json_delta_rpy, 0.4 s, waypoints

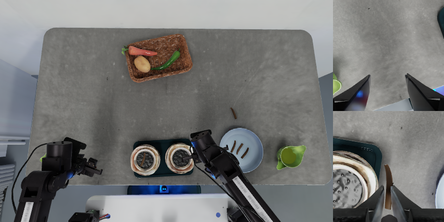R 276 -148 111, 16 4 -99, 21 -98 -1, 9. L 251 280 144, 16 -7 -98, -35 -94 0, 44. Camera 303 -6 853, 18 -1 -98, -1 -100 1

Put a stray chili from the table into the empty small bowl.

{"right": {"position": {"x": -40.6, "y": 79.6, "z": -20.7}, "rotation": {"roll": 0.1, "pitch": -0.7, "yaw": 7.5}, "grip": 0.04}, "left": {"position": {"x": 0.1, "y": 0.0, "z": 0.2}, "rotation": {"roll": 0.1, "pitch": -0.1, "yaw": 0.1}, "grip": 0.51}}
